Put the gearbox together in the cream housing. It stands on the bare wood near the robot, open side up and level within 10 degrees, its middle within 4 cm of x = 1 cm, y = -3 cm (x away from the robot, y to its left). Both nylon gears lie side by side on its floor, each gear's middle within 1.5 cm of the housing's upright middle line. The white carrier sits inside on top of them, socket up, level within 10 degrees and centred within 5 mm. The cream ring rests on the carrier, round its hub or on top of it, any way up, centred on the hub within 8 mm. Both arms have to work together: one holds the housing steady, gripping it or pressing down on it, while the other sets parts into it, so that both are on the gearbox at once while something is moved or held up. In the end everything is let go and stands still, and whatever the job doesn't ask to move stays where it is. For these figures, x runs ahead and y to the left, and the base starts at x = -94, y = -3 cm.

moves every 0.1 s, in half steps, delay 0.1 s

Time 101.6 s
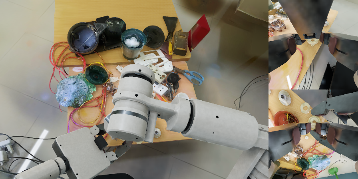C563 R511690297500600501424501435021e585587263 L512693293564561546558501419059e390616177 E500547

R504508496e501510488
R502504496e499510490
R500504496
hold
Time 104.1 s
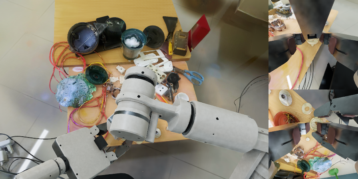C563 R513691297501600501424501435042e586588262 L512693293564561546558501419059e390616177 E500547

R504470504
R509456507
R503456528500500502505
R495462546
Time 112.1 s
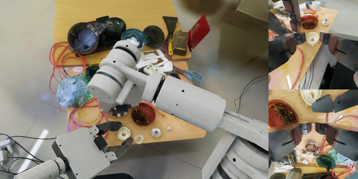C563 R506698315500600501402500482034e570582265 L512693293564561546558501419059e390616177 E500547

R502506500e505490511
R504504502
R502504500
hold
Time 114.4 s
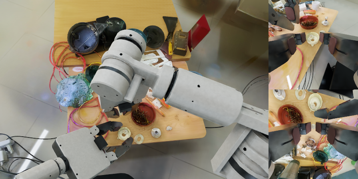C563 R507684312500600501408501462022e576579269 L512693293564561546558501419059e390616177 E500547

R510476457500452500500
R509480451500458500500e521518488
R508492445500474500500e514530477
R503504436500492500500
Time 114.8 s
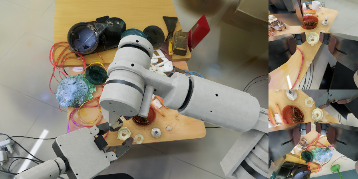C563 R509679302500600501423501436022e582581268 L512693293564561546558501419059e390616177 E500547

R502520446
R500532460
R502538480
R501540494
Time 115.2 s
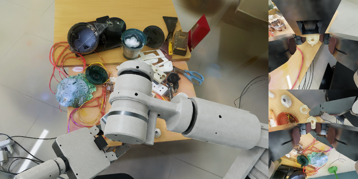C563 R509685294500600501424501435022e583586264 L512693293564561546558501419059e390616177 E500547

R500532500
R498526500
R500518498
R504510496
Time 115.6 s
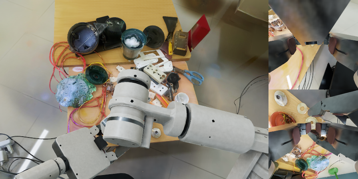C563 R509691294501600501423501436022e584588262 L512693293564561546558501419059e390616177 E500547

R502506496
R502504496e497508492
hold
hold
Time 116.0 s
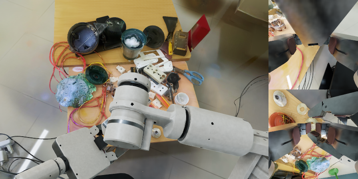C563 R510692293501600501423501436022e584589261 L512693293564561546558501419059e390616177 E500547

hold
hold
R498498502
R496496504
R496496502
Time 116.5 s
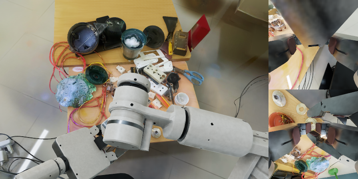C563 R509692293501600501424501436022e583589261 L512693293564561546558501419059e390616177 E500547

R496496502
R498500500
R502502498
R502504496
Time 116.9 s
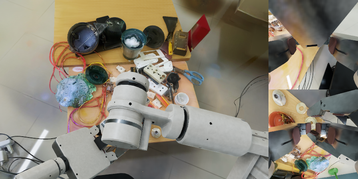C563 R509691293501600501424501436022e583589261 L512693293564561546558501419059e390616177 E500547

R502504496
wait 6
R502500502
hold
hold
hold
hold
hold
R500500500500500500519
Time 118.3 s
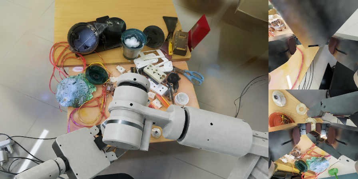C563 R509692293501600501424501436022e583589261 L512693293564561546558501419059e390616177 E500547

R500498500500500500519
R500498500500500500506
hold
R500494500
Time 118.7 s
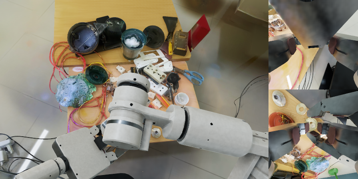C563 R509692293501600501424501436036e583589261 L512693293564561546558501419059e390616177 E500547

R500490500500500500506
R511474509
R522460516
R537462530
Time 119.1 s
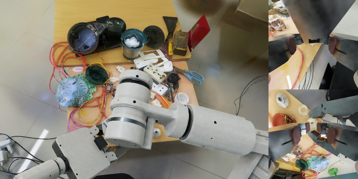C563 R512687294501600501424501436041e586588262 L512693293564561546558501419059e390616177 E500547

R546468537
R562486539500502500540
R571502535500502500540
R587516517500506500535e561520474
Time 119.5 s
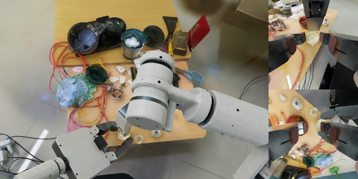C563 R524684302501600501423501436080e594587263 L512693293564561546558501419059e390616177 E500547

R597520500500510500523e571528459
R580522484498510500509
R562520484500506500500
R538516484
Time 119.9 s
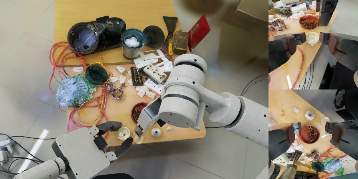C563 R539688301500600501420501440101e606590258 L512693293564561546558501419059e390616177 E500547

R524514484
R511512489
R509510493
R505506494
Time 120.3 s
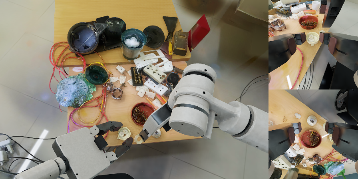C563 R543690299500600501420501440101e610592254 L512693293564561546558501419059e390616177 E500547

R502502496
hold
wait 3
R500500500500500500461
R500502500500500500461
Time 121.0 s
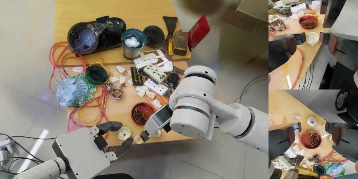C563 R543690298500600501420501440055e611592254 L512693293564561546558501419059e390616177 E500547

R502504500500500500505
R502506498
R506510499500494500500
R506516497500488500505
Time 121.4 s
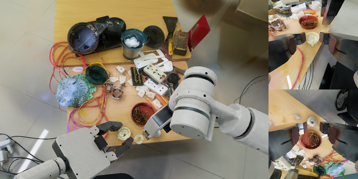C563 R543691298500600501421501439063e612592253 L512693293564561546558501419059e390616177 E500547

R510520497500482500500
R513522495498478500500
R513520495498484498500
R508518497500492500500
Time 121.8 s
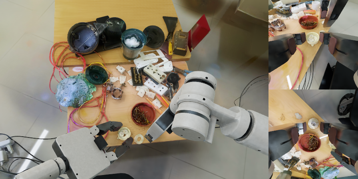C563 R546696297500600500430501429058e614592253 L512693293564561546558501419059e390616177 E500547

R504512498500496500494
R504508498500498500492
R502506500
R500506498500500500505
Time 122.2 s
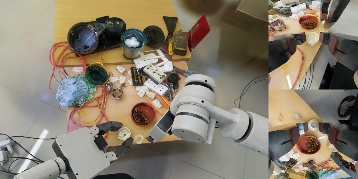C563 R546698297500600500431500427051e614592252 L512693293564561546558501419059e390616177 E500547

hold
hold
R500502500500500500492
R500502500500500500492
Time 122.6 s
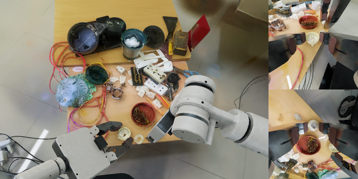C563 R546698297500600501431500427046e614592252 L512693293564561546558501419059e390616177 E500547

R500500500500500500506
hold
R498500500500500500505
hold
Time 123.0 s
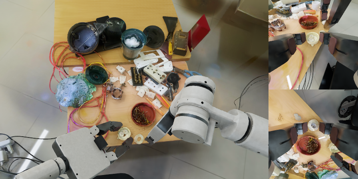C563 R546698297500600500431500427040e614592252 L512693293564561546558501419059e390616177 E500547

R500492500500500500507
R500484500
R498464502
R494448503
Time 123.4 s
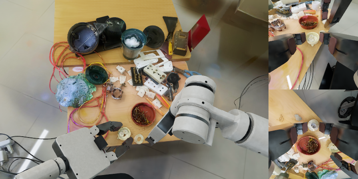C563 R547695296501600500431501427042e613592253 L512693293564561546558501419059e390616177 E500547

R473454507502504500500e471502509
R455466509e453506511
R429476509500506502500
R420482512500508500500
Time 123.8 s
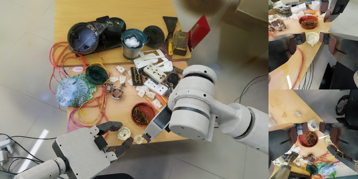C563 R539687298501600501428501430042e606591256 L512693293564561546558501419059e390616177 E500547

R412484513500508500500
R408486511500508500500
R418488498500506500500e423500504
R429490485500504502500e434506493
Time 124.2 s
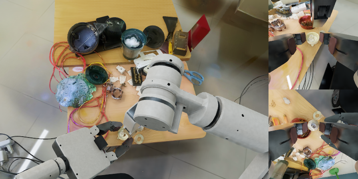C563 R521684300501600501425501434042e591590259 L512693293564561546558501419059e390616177 E500547

R441498472
R453504467
R472514479
R486522495
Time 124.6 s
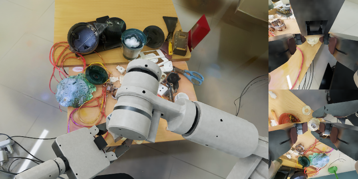C563 R511685295500600501424500435042e583592258 L512693293564561546558501419059e390616177 E500547

R498524502
R502524502
R502518500
R502512496
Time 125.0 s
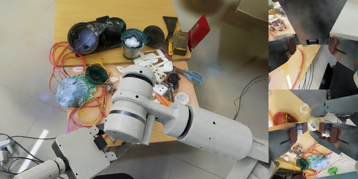C563 R511690295500600501424500435042e582592257 L512693293564561546558501419059e390616177 E500547

R502506496
R502502498
hold
hold
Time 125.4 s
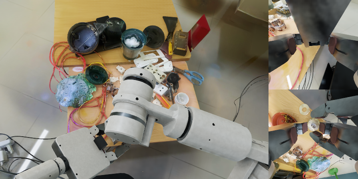C563 R512691295500600500424500435042e582593257 L512693293564561546558501419059e390616177 E500547

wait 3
R498500500
R498502502
R496502502
R498504498
R500506496
R502504498
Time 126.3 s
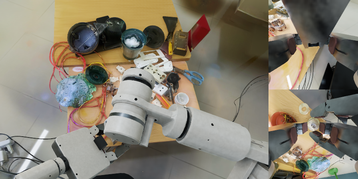C563 R511692294500600501424500435042e582593256 L512693293564561546558501419059e390616177 E500547

R502502498
hold
hold
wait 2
R500500500500500500518
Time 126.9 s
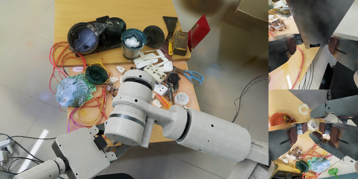C563 R511692294500600500424500435042e583593256 L512693293564561546558501419059e390616177 E500547

R500500500500500500518
R500500500500500500505
hold
R500494500
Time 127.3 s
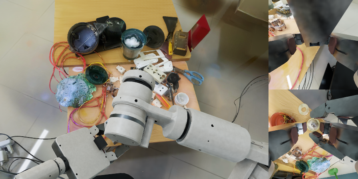C563 R511692294500600501424500435053e583593256 L512693293564561546558501419059e390616177 E500547

R500488500500500500505
R502474500
R502462500
R506460501500500500540
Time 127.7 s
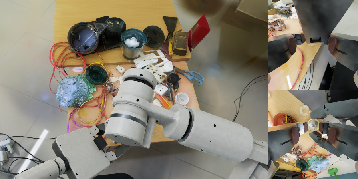C563 R512687294500600501424501435058e583593257 L512693293564561546558501419059e390616177 E500547

R512464501500500500540
R514476501500500500523
R514486501500500500508
R506494501
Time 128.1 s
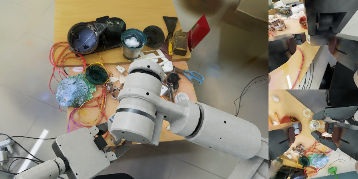C563 R515682294501600500424501435100e584592258 L512693293564561546558501419059e390616177 E500547

hold
hold
hold
R504500498500500500460 L500500500500500500540
R506502499500502500460 L500500500500500500540
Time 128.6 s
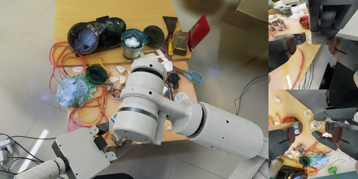C563 R515682294500600501424501435049e585592258 L512693293564561546558501419083e390616177 E500547

R512506499500502500470 L500500500500500500518
R518508498502502500460 L500500500500500500506
R523508496502504500500
R523508496
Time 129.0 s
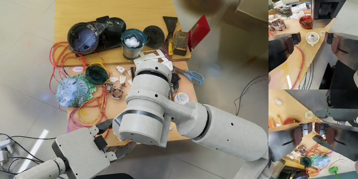C563 R518683293500600501423501436023e588593257 L512693293564561546558501419101e390616177 E500547

R521508496500504500500 L498498498
R523508496 L496498498
R523510496500504500500 L489492493
R523510496 L483488488
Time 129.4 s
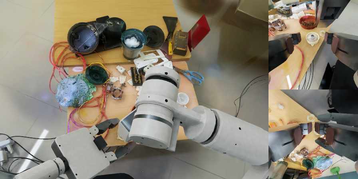C563 R523685293500600501421501438022e592595255 L510692292564561547558501419101e389616176 E500547

R521510496500504500500 L472482483
R518510498 L462476478
R514520497 L455474473
R510528497 L453472471e464496462
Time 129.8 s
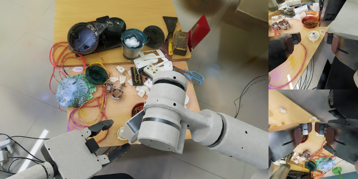C563 R526687293500600502420501440022e595596253 L503687288564561547558501419101e383616171 E500547

R506532497e498514482 L455474473e466494464
R504536498e494514481 L456474475
R500536496 L468484481
R502534498 L479490486
